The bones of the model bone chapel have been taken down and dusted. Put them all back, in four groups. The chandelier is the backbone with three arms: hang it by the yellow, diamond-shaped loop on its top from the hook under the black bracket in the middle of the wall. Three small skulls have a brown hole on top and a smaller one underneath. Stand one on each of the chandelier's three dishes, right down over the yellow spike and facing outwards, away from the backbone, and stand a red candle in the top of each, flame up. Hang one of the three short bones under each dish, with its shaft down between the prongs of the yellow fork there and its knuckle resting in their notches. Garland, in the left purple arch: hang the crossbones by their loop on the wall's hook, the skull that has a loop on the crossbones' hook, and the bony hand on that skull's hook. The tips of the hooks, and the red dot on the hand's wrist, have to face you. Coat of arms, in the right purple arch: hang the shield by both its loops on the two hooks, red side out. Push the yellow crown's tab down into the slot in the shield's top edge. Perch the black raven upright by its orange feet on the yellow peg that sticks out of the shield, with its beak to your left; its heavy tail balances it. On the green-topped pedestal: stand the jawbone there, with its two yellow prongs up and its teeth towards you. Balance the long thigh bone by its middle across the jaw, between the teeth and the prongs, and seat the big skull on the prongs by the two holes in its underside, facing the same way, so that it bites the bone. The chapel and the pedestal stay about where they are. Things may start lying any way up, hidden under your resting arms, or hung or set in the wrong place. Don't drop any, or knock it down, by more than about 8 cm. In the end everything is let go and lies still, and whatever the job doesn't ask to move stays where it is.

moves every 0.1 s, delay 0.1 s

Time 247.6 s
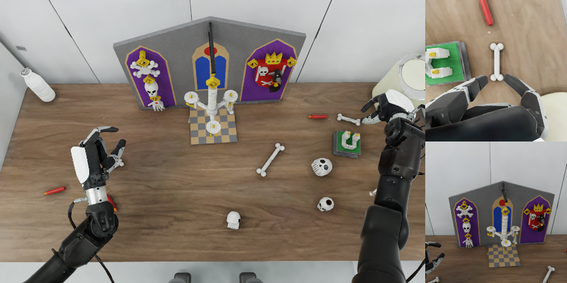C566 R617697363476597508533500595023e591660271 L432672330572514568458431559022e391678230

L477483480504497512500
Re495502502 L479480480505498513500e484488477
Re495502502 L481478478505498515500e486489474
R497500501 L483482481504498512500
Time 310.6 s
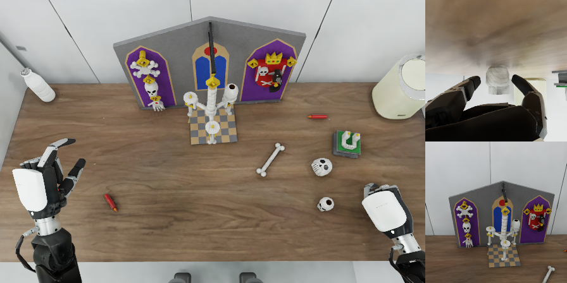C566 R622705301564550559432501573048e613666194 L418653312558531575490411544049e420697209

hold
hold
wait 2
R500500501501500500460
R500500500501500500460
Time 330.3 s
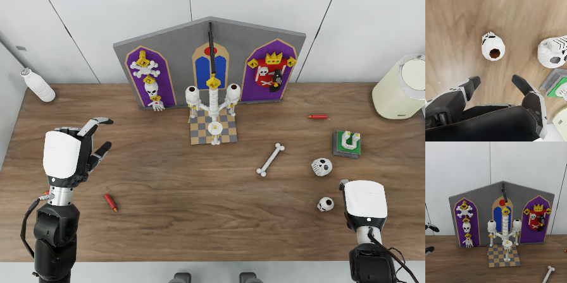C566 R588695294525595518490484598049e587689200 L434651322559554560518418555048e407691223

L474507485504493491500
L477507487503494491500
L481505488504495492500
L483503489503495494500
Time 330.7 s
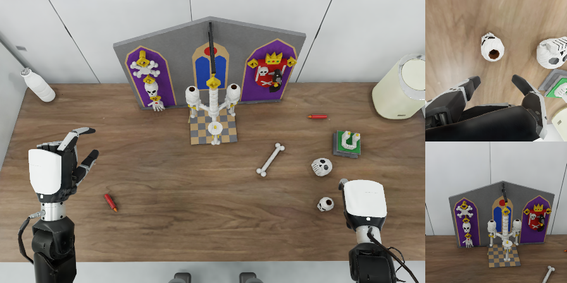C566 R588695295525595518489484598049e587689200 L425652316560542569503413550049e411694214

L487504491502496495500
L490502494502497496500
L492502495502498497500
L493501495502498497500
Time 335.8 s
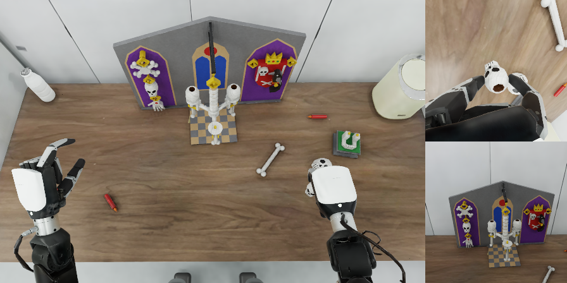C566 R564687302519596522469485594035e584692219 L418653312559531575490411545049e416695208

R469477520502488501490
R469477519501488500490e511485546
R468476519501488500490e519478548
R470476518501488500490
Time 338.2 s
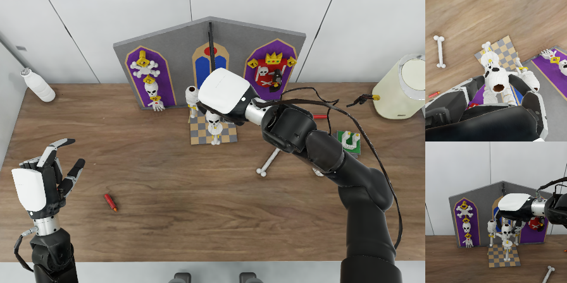C566 R498649335497597526410486541035e577645287 L418653312559531575490411545049e416695208

R501508500
R501508500e506500498
R501505500e506498499
R502502500
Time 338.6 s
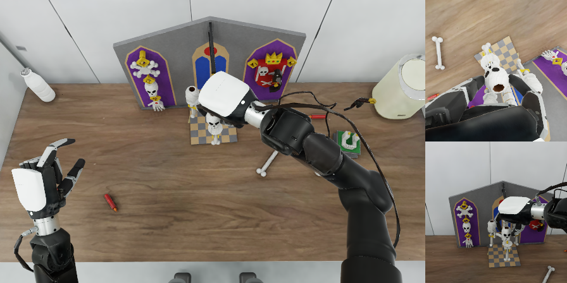C566 R498652336497597526410486541035e578646286 L418653312559531575490411545049e416695208

hold
hold
hold
hold
hold
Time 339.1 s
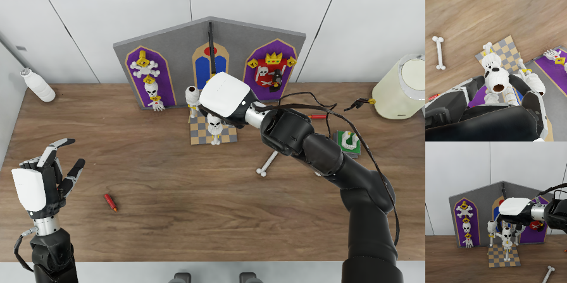C566 R499653336498597526410487542035e579645286 L418653312559531575490411545049e416695208

hold
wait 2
R500505499501500501490
R500510498502499501490
R501513498
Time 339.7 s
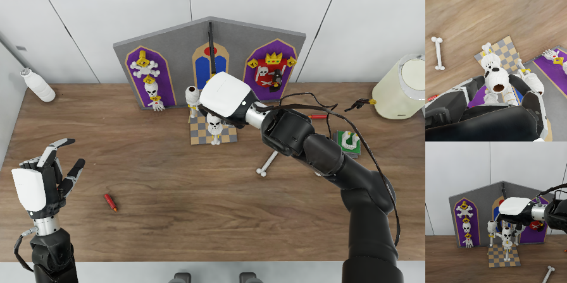C566 R498653336495596527410484541035e579646286 L418653312559531575490411545049e416695208

R502514499
R502509500
R501508500
R501508501
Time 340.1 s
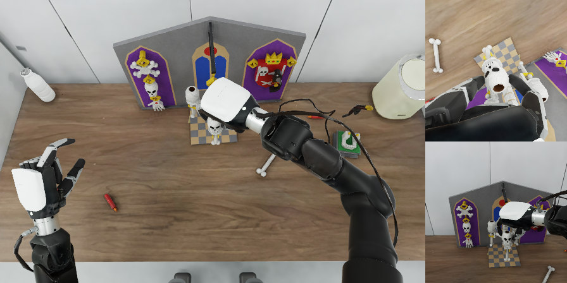C566 R498656335495596527410484541035e580649284 L418653312559531575490411545049e416695208

R501508500
R500507502503500499490
R499506504506500499490
R499505502504499500490
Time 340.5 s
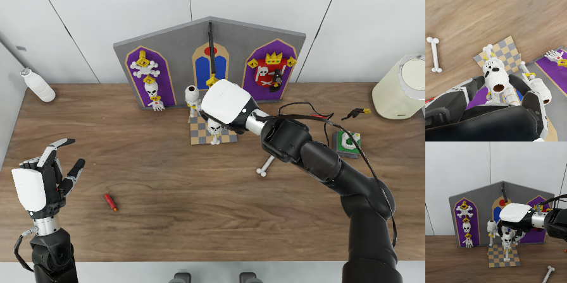C566 R499658337496595531410483541035e580650283 L418653312559531575490411545049e416695208

R499504499
R499502499
hold
hold
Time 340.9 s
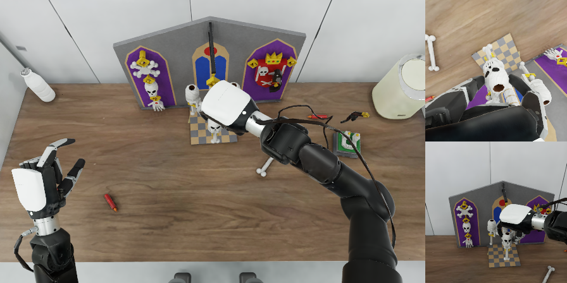C566 R499659337496595532410482540035e580651283 L418653312559531575490411545049e416695208

hold
R500501499500500499527
R500501499500500499527
R500501500500500500521
R500500500500500500506
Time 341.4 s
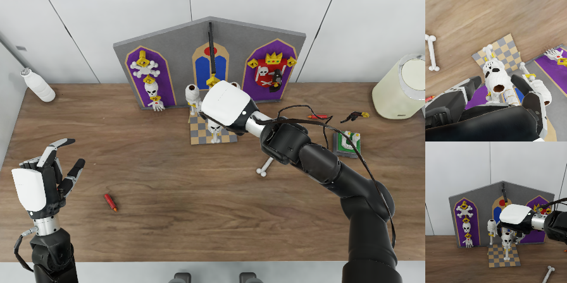C566 R499659336496595532410483540047e580651283 L418653312559531575490411545049e416695208

hold
hold
hold
R499490495
R498481490
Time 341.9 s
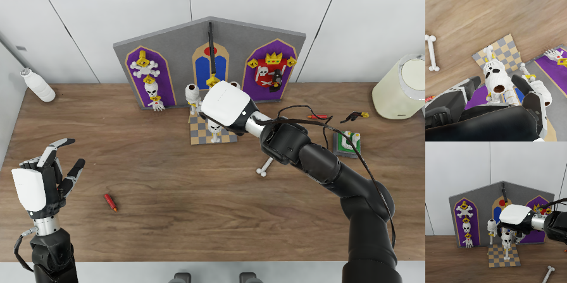C566 R499660336497595531410484540048e580650283 L418653312559531575490411545049e416695208

R498472486
R498466484502500502500
R513473488502508506500
R527482491501514509500
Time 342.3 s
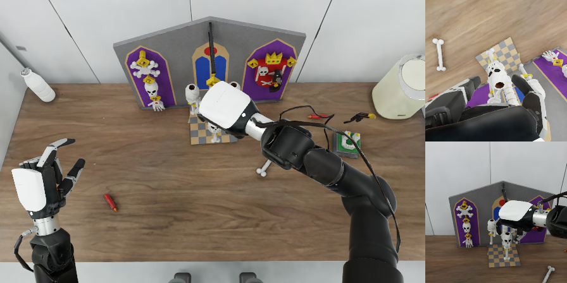C566 R499650330495595532412481543048e581649283 L418653312559531575490411545049e416695208

R538495497499517509500
R541504501497518508500e515526479
R529506501497512506500e505524484
R527508502496511506500
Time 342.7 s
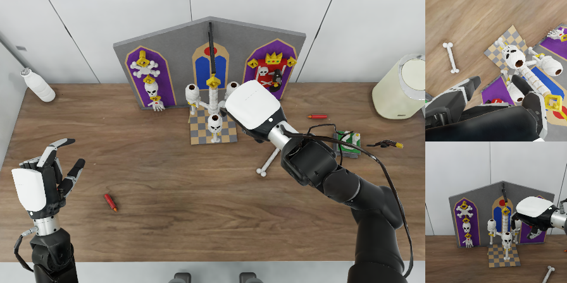C566 R513648331493594533425473561048e586654278 L418653312559531575490411545049e416695208

R530509505496513505500
R531509507496513504500
R532511509496512503500e500519486
R534513512496513503500e497522486
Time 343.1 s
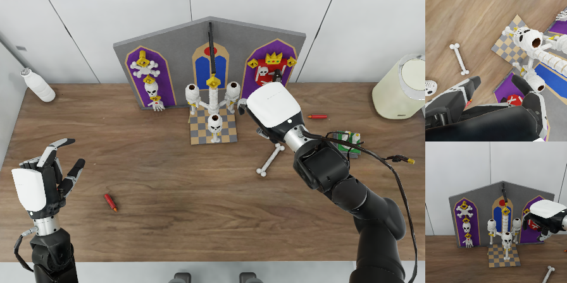C566 R523651333494595530437473572048e588659274 L418653312559531575490411545050e416695208

R533515512495514504500
R533518513494514503500
R534517514494513502500
R536517515494513502500e496514490
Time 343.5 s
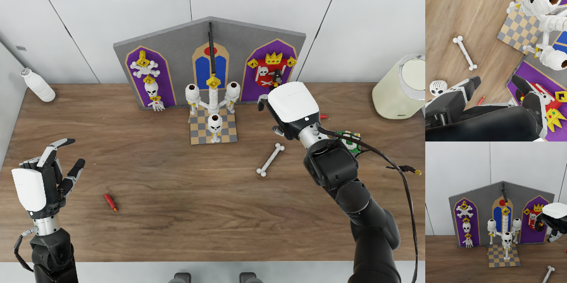C566 R534656338494597526450475583048e588665270 L418653312559531575490411545050e416695208

R526511510497509501500e491515493
R522513509496508502500
R524516512495509502500
R532519516495512501500
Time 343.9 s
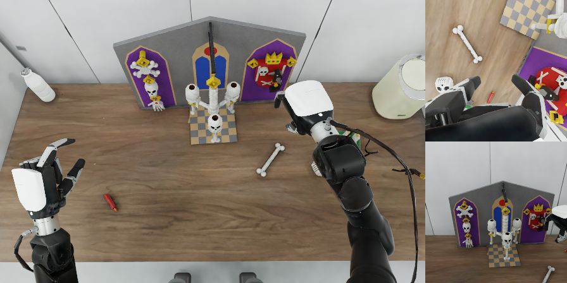C566 R544661342496598521461479590048e587668267 L418653312559531575490411545050e416695208

R523512510497508501500e493509496
R523513510496508501500e491509497
R524517512495509502500
R529522515494511502500
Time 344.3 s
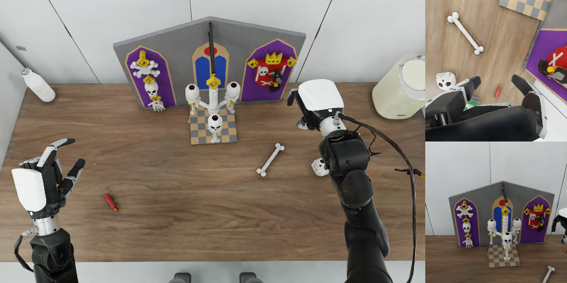C566 R554666347498598517473483595048e585670266 L418653312559531575490411545050e416695208

R521515510496507501500
R520514511497507501500
R525516514497508500500e491504501
R530520517496510500500e489504503
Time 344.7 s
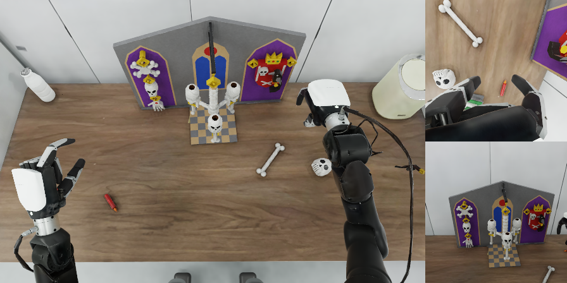C566 R563672352500599513483487598048e584670266 L418653312559531575490411545050e416695208

R526523517495509502500
R524525517495508502500
R526525518495508501500
R517515512497506500500
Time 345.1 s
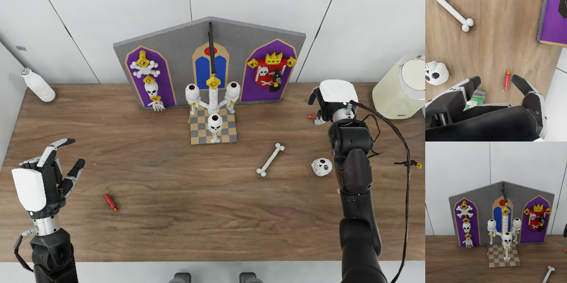C566 R573682358500600507494493600048e582671267 L418653312559531575490411545050e416695208

R514515512497505500500e488499507
R512517514498504500500e486499508
R510519515497504502500
R510517512497504501500
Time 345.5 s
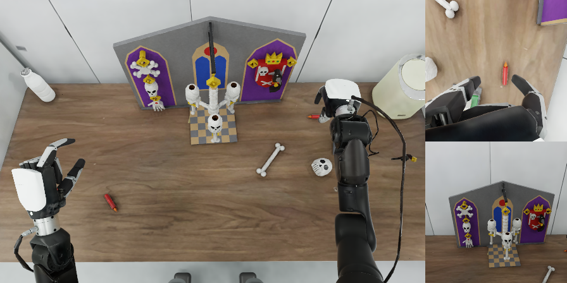C566 R578689362501600503500497600048e579670269 L418653312559531575490411545050e416695208

R508509508498503500500
R505506507
R503506508500501500500
R503507507499501500500e490499505
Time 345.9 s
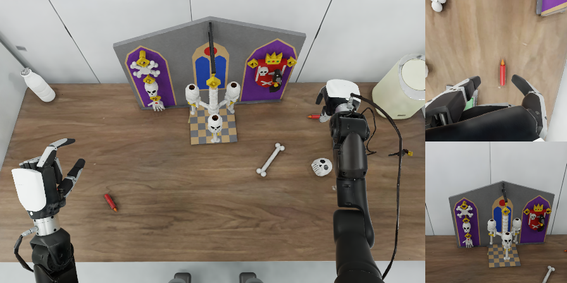C566 R581692365501600502502498600048e578669271 L418653312559531575490411545050e416695208

R502507506e490499505
R500505506500501502500
R501505505
R503505505500502501500
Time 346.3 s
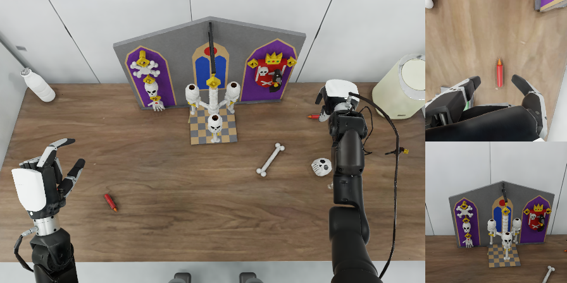C566 R582695366501600500503499600048e575669273 L418653312559531575490411545050e416695208

R502504504
R501501503
R501499502
R501498502
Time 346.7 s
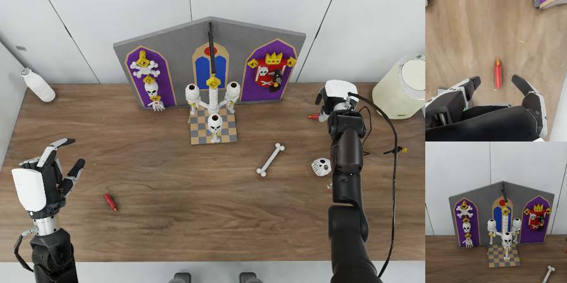C566 R582696367501600500504500600048e575668273 L418653312559531575490411545050e416695208

R501499502
R501499502
R501499501
hold
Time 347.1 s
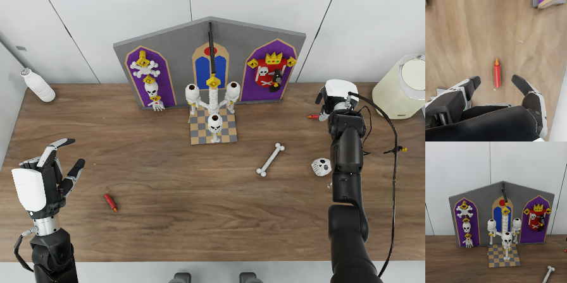C566 R582696367500600500504500600048e575668273 L418653312559531575490411545050e416695208

hold
hold
R500500500500500500471
R500500500500500499471
R500500500500500500486
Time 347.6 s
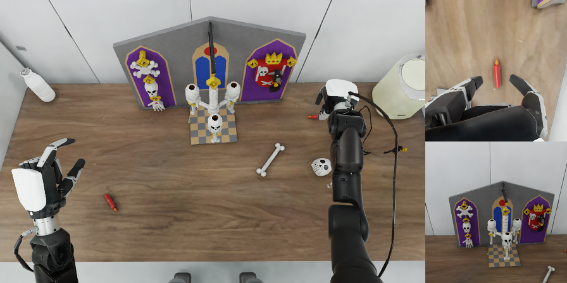C566 R582696367501600500505500600023e575668274 L418653312559531575490411545050e416695208

hold
hold
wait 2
R500510499
R500519498499500499500
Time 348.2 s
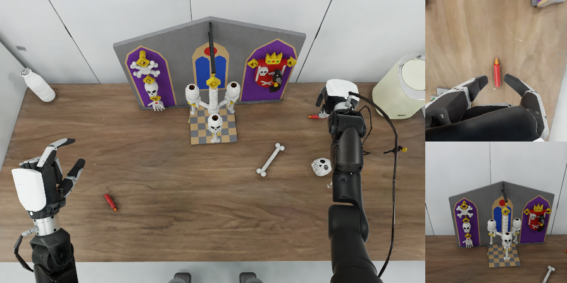C566 R583696368501600501505498600023e575668273 L418653312559531575490411545050e416695208

R499521497
R499522496
R500519497
R501516498
